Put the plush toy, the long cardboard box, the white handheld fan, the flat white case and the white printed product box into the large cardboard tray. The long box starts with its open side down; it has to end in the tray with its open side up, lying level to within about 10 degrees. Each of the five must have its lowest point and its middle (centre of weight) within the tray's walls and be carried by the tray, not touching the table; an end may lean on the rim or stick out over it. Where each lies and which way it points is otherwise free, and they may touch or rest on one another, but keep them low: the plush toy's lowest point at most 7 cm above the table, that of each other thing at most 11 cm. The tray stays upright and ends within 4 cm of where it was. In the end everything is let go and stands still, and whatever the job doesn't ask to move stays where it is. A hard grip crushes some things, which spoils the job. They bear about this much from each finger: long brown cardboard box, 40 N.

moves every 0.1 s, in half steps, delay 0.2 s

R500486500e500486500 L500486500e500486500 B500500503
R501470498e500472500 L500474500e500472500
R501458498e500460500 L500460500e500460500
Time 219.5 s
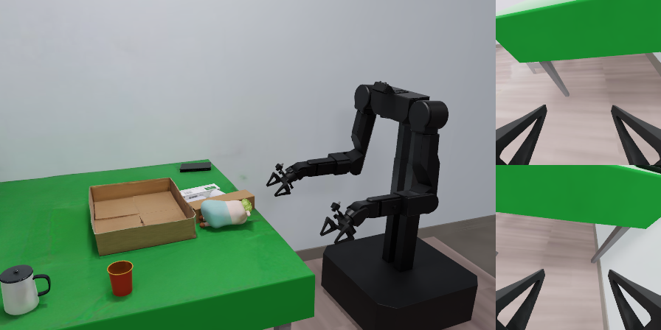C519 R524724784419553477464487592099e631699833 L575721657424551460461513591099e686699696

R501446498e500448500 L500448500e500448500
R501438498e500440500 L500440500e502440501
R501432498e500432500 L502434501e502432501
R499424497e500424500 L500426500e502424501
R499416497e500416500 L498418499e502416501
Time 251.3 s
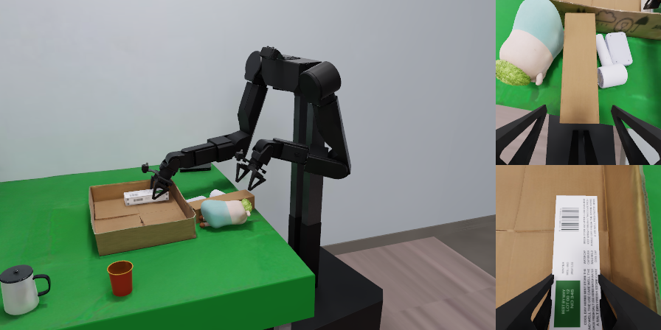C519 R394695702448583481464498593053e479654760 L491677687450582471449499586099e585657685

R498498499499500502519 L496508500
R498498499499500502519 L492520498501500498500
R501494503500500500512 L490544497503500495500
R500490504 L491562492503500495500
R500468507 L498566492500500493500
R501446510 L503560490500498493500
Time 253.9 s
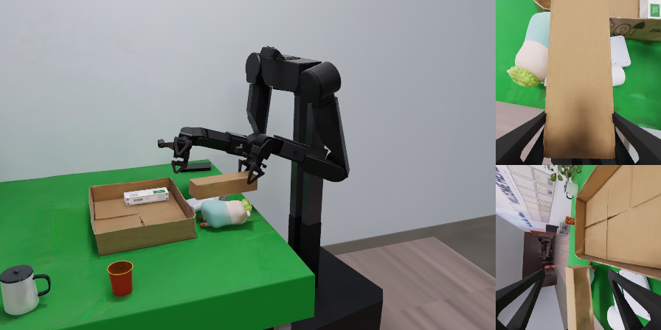C519 R427652687490530405483593531099e500659765 L491669687450581470452503588072e582658681

R546504492468500479500e535502535 L499488495
R549520496480494483500 L499488495
R538516495483496485500 L498488496
R526514492490498489500e512500519 L498488496e507496523
R514512499497498494500e501498526 L497490501e507496523
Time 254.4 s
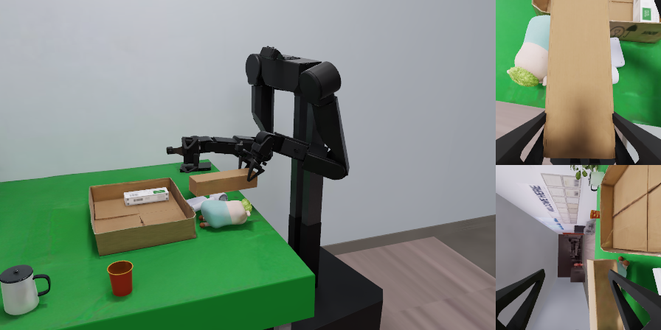C519 R437649683494502400498600502099e509660765 L491668688451582471451501587072e583658685

R514522504507496500500 L502494504
R509518505
R510518503
R510518503
R510518503505498496500
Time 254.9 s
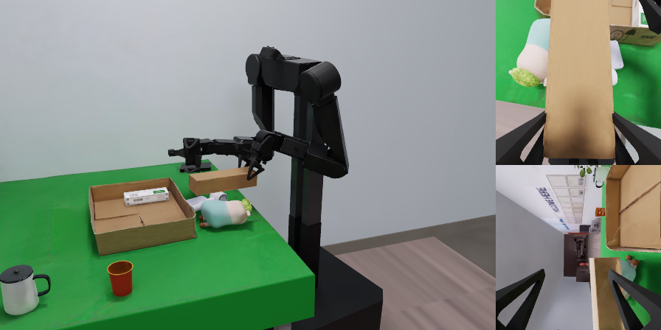C519 R437648682494497400499600498099e509660766 L491667688450582471450500587072e584657687

R508514502
R503506502
hold
hold
hold
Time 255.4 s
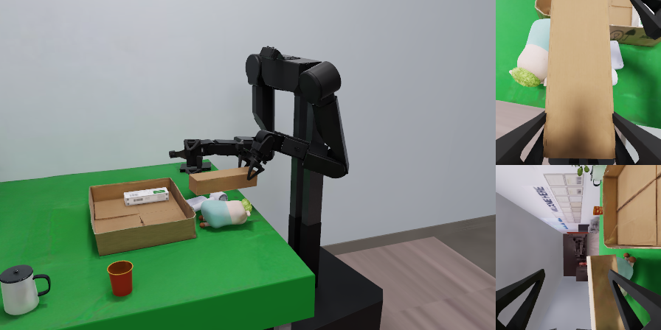C519 R439650683495499400501600499099e510660767 L491667688450581471450500586072e584657687

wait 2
L497496498505500503500
L492492498509500505500
L487484495521502512500
L480478491529502517500
L474464473529500522500
L470460468532500524500
L469462466534498525500
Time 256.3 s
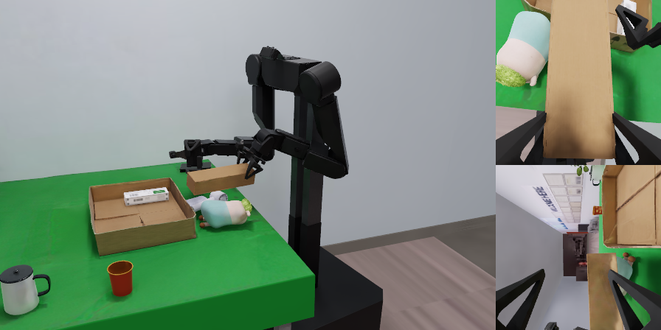C519 R439650683495500400501600500099e510660767 L487664690441580491453474584072e584658685

L468464467534498525500
L468472463532500524500
L466480464533500522500
L463488460532498521500
L461492463534498520500
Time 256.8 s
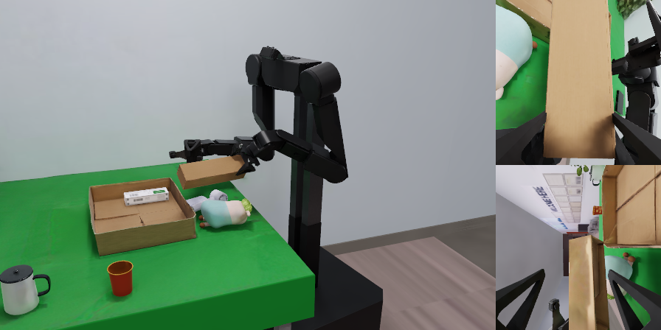C519 R439650683495500400501600500099e510660767 L479656687425563520463435566072e583658677

L462502462534500518500
L459506464534500518500
L456504465537498517500
L454504471541498517500
L452500474542500520500
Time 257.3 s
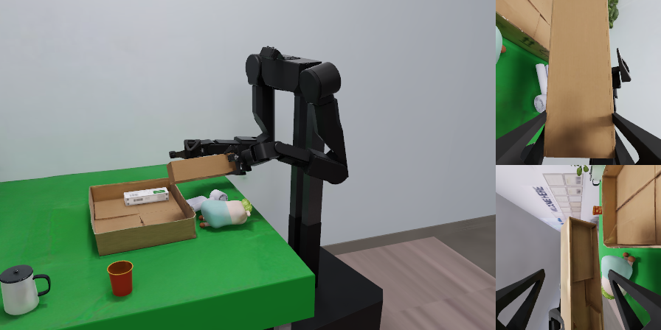C519 R439650683495500400501600500099e510660767 L470652681415536538480410540072e583658676

L452504474540500519500e467504492
L455506474536500514500e468504483
L462508478531502511500
L472504484523500509500
L477504491515500506500
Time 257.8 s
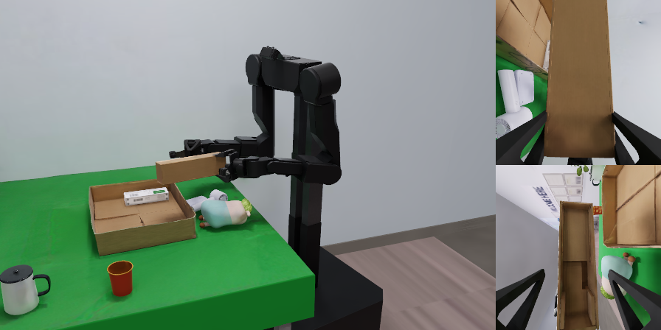C519 R439650683495500400501600500099e510660767 L460650676411505545497400507072e577659677

L488500497509502505500e492500479
L490500494e495500476
L496500500
L497502498
L497502498
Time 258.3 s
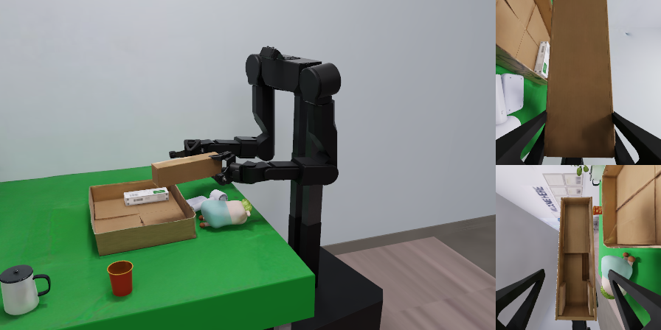C519 R439650683495500400501600500099e510660767 L458650675410499544501400499072e575659677

L497502498
hold
hold
hold
hold
